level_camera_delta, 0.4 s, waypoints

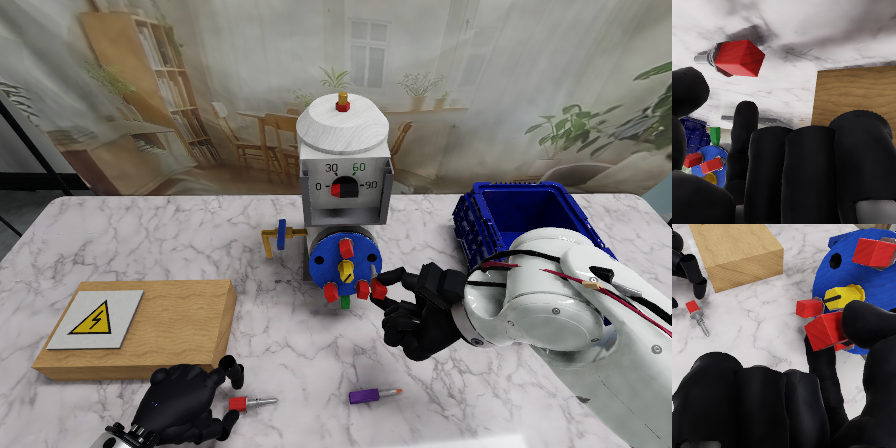R 69 443 281, -57 10 82, 33 -88 34, 15, tips -10 -145 193, -1 -160 185, -30 -138 95, -13 -136 83, 2 -128 80. L -159 578 160, 66 75 6, -7 -1 100, 29, tips -34 148 186, -23 175 182, -29 139 86, -18 136 76, 1 130 70. Camera 624, 0 73 68, 100 0 0

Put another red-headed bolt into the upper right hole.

R500500500500500500485t500500500i500500500l500500500 L501502500500500500503t500500500i500500500l500500500
